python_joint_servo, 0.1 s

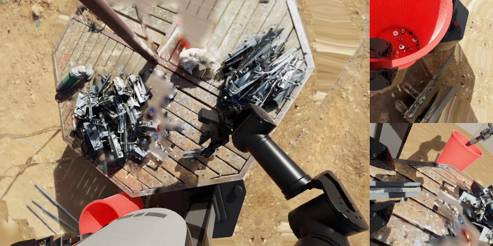R joints 0 -39 29 -92 -7 28 78, 197 -130 84, -35 75 -56, 80 -7 -60, 54. L joints -20 97 -108 -91 -77 -17 18, -116 522 84, -26 -29 -92, -32 93 -20, 8. Camera 242 -267 850, 11 22 -97, -22 -94 -25
right.servo_j([0.002, -0.672, 0.502, -1.600, -0.120, 0.482, 1.359])
right.gripper.move(0.054)
left.servo_j([-0.347, 1.685, -1.886, -1.586, -1.339, -0.304, 0.306])
left.gripper.move(0.008)

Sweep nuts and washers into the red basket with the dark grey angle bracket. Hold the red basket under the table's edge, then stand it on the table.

right.servo_j([0.011, -0.703, 0.479, -1.646, -0.134, 0.512, 1.367])
left.servo_j([-0.361, 1.780, -1.851, -1.675, -1.374, -0.345, 0.294])
left.gripper.move(0.000)
